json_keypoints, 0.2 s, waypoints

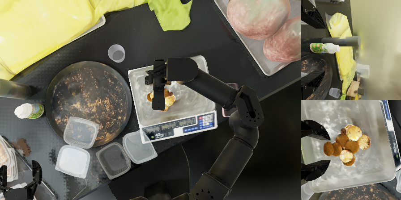R 434 -273 127, -2 0 -100, 42 91 -1, 56. L 372 336 272, 93 -26 -27, -26 -97 2, 105. Camera 319 -188 1396, 5 -2 -100, -42 -91 0
{"right": {"points": [435.8, -273.2, 247.2, 417.9, -307.3, 127.4, 449.8, -238.7, 127.0]}, "left": {"points": [261.1, 366.6, 305.1, 356.1, 275.5, 273.4, 388.8, 396.4, 271.4]}}

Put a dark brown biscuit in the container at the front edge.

{"right": {"points": [435.7, -275.4, 236.2, 417.6, -309.9, 116.7, 449.4, -241.9, 115.8]}}
